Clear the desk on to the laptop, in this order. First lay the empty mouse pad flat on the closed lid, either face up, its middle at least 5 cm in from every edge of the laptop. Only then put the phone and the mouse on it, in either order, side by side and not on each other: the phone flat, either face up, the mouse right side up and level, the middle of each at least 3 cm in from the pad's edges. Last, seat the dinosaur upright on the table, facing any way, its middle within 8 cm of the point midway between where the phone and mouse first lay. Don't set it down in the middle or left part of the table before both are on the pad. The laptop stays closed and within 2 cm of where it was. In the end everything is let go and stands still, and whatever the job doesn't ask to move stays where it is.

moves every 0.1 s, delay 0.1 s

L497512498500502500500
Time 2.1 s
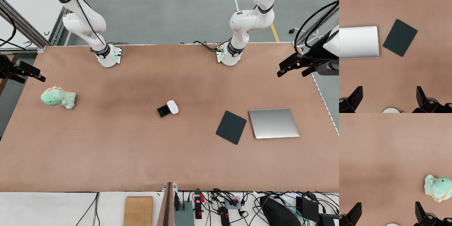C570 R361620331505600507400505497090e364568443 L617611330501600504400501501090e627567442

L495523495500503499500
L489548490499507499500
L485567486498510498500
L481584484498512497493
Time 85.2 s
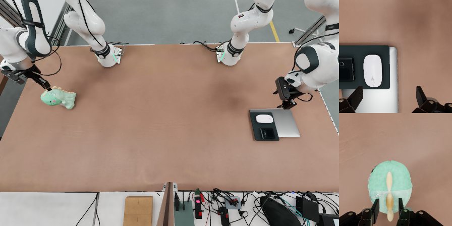C570 R301687362487597478412499547037e361566466 L664688339501600501500499600089e634568442

R499509498
R500509498
R500510499
R501510499
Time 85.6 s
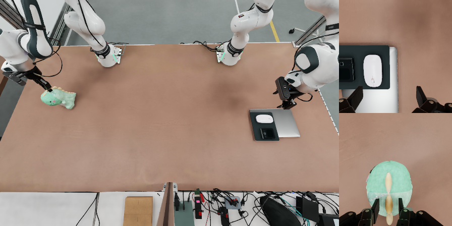C570 R300689361487597478412499547037e360566463 L664688339501600501500499600089e634568442

R501510500
R502508500
R502506501
R502506501500499499464
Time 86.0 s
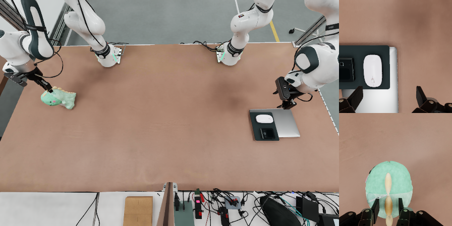C570 R300690361487596477412499547037e360566462 L664688339501600501500499600089e634568442

R502505502500499499464
R502505502500499499464
R503507504501499498479
R503507505501499498488
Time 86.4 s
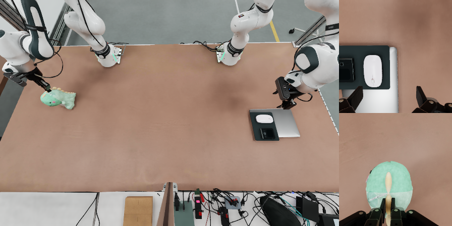C570 R300690360486596476412499547012e360566462 L664688339501600501500499600089e634568442

R503507505501499498489
R503507504501499498490
R503507504501499498490
R503507504
R503507504
R503507504
R503507504
R504507504
R504507504
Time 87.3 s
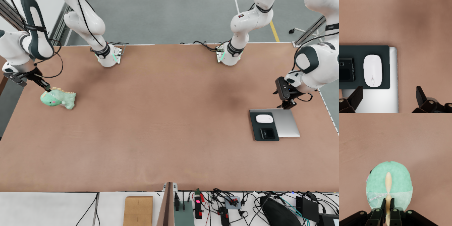C570 R300690360486596476412499547010e360566462 L664688339502600501500499600089e634568442

R504506504
R504506504
R504506504
R504506504
R504506504
R504506503
R503494503
R503482502
R510464501
R517445499
R542446496
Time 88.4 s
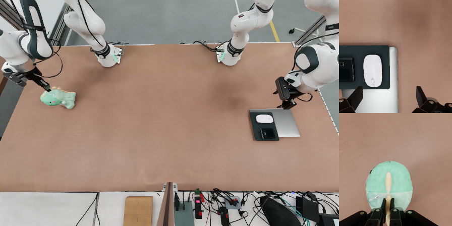C570 R301688361488597479411499546010e361566464 L664688339502600501500499600089e634568442

R563451493
R581464494
R589475497
R590482500
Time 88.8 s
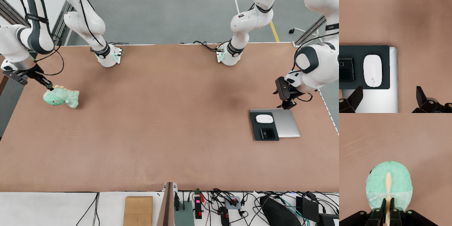C570 R321680357489597479411500545010e365567472 L664688339502600501500499600089e634568442

R588484501
R586484501
R585484500
R585484500498502501490
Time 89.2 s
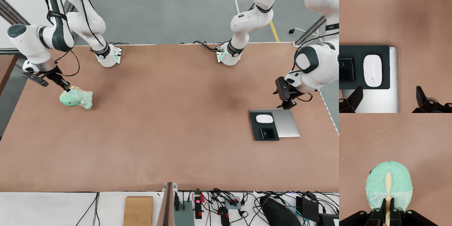C570 R348680355489597479411499545010e369568476 L664688339502600501500499600089e634568442

R584484499498502500490
R584484499498502500490
R583483497498503500490
R584482495498503501490
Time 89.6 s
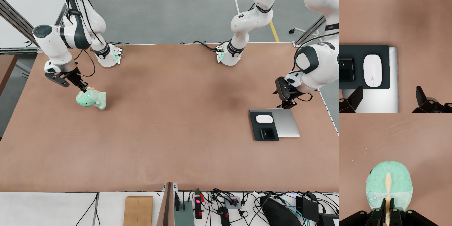C570 R373681355489597478410500544010e372568477 L664688339502600501500499600089e634568442

R585482492499503501490
R587485490
R589489487
R590492485
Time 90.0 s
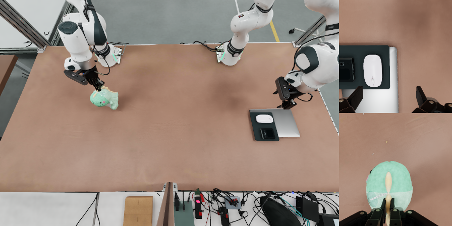C570 R398678354487596476410499545010e374568475 L664688339502600501500499600089e634568442

R590493485501502498490
R590493484
R589492484
R589491483
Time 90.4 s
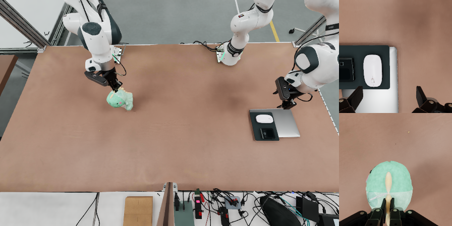C570 R424679353489597476411501545010e377567463 L664688339502600501500499600089e634568442

R589491482
R590491481
R590492481
R592492480
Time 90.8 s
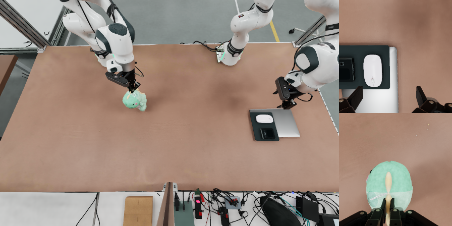C570 R449679351488596476410500544010e380569446 L664688339502600501500499600089e634568442

R593492480
R593491480501503500490
R593491479500503500490
R590492478500504500490
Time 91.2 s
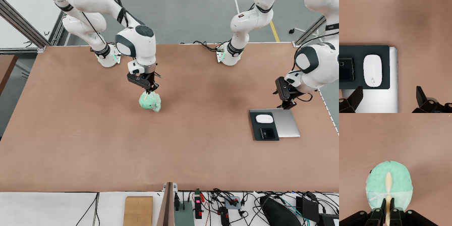C570 R475680350489597478410499543010e387577426 L664688339502600501500499600089e634568442

R586494477499504500490
R564506478498504500490
R542517480498505500490
R520519481497505500490
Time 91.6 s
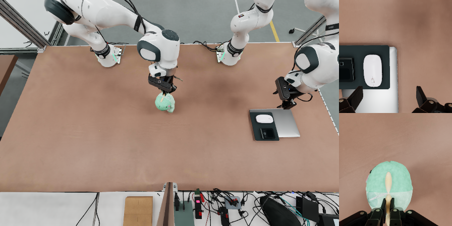C570 R497686349489597479410499543010e398588413 L664688339502600501500499600089e634568442

R506514482497505500490
R502505483496504500490
R500506485496504500490
R500506486496504500490
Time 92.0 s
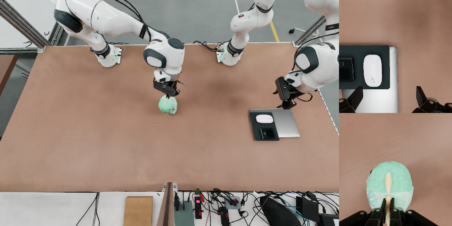C570 R499691348488597480410498544010e402593410 L664688339502600501500499600089e634568442

R500505486496503500490
R500505486496503499490
R500505485497503499490
R500505485497503499490
R500505486497503499490
R500505486497503499490
R500505486497503499490
R500502493498502500538
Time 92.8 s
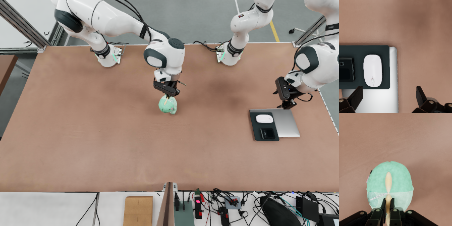C570 R499691348488597480410498544010e402593410 L664688339502600501500499600089e634568442

R500500500500500500538
R500497500500500500539
R500493500500500500528
R499480498500500500519
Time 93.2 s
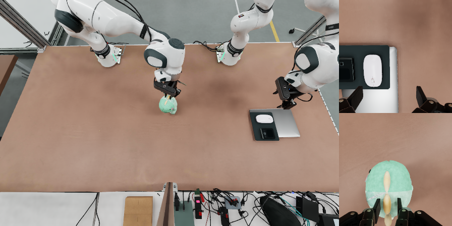C570 R499692348488597480410497543039e402593410 L664688339502600501500499600089e634568442

R500466497500500500507
R499448497499501499509
R498432498499501499506
R491422503499502499516
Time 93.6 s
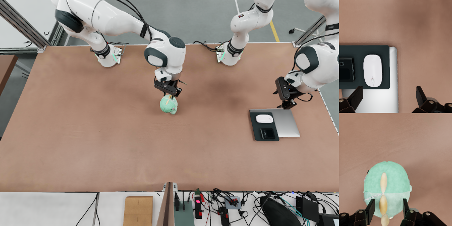C570 R500687348488597480409498542057e402592412 L664688339502600501500499600089e634568442

R483418509499502500510
R471424517499502500524
R462431523499501500515
R459444524499501501522
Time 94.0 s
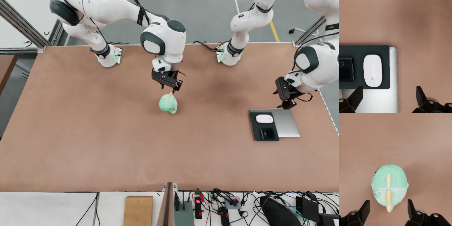C570 R498669351490598481410499543079e398586417 L664688339502600501500499600089e634568442

R457455524498501502511
R465468518498502502508
R474477513498502502500
R482483508
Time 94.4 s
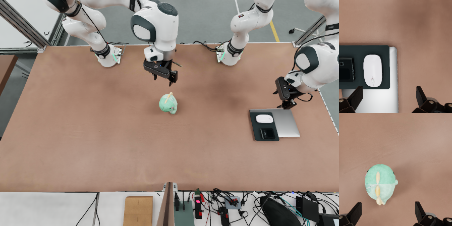C570 R490662356488597481410498543090e393580423 L664688339502600501500499600089e634568442

R487485505
R489485503
R490483502
R491483502
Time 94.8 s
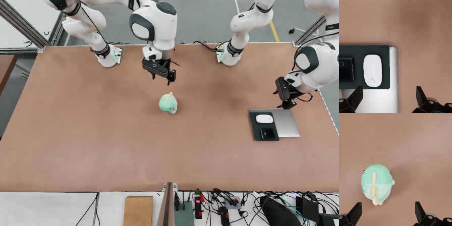C570 R489662357488597481410497543090e392579425 L664688339502600501500499600089e634568442

R492485503
R493487504
R493487504
R493488503
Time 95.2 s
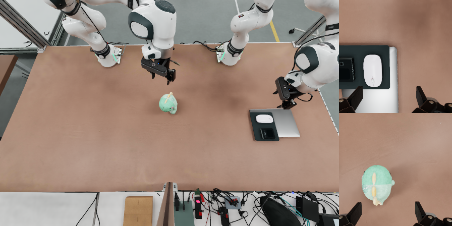C570 R489661357488597481410498543090e392578425 L664688339502600501500499600089e634568442

R493490502
R494492502
R494493502
R495493502
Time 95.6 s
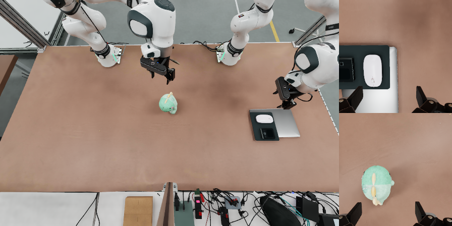C570 R488660357488597480410498544090e391577426 L664688339502600501500499600089e634568442

R496494502
R497494502
R497495501
R497495501
R497495501
R497495501
R497495501
R497495501
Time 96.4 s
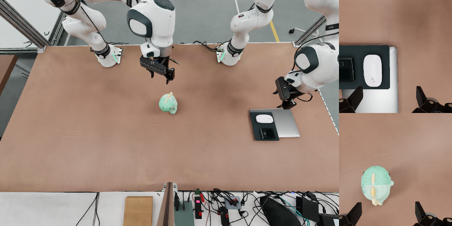C570 R488659357488597480410498544090e391577427 L664688339502600501500499600089e634568442

R498496501
R499497501
hold
hold
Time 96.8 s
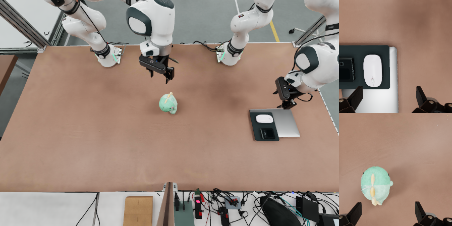C570 R487658357488597480410498544090e390577427 L664688339502600501500499600089e634568442

hold
hold
hold
hold
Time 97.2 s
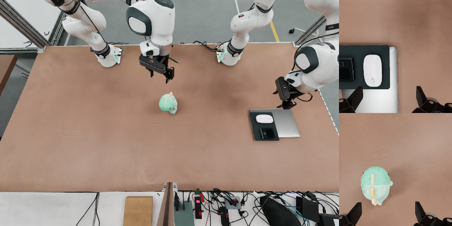C570 R487658357488597480410498544090e390577427 L664688339502600501500499600089e634568442

hold
hold
hold
hold
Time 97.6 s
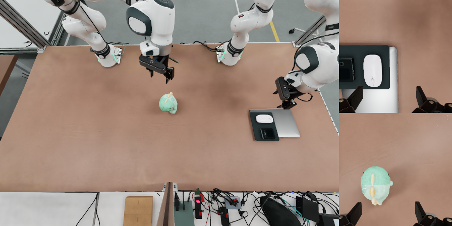C570 R487658357488597480410498544090e390577427 L664688339502600501500499600089e634568442

hold
hold
hold
hold
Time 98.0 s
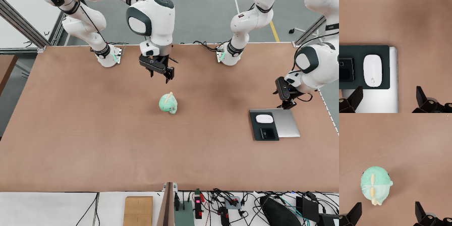C570 R487658357488597480410498544090e390577427 L664688339502600501500499600089e634568442

done
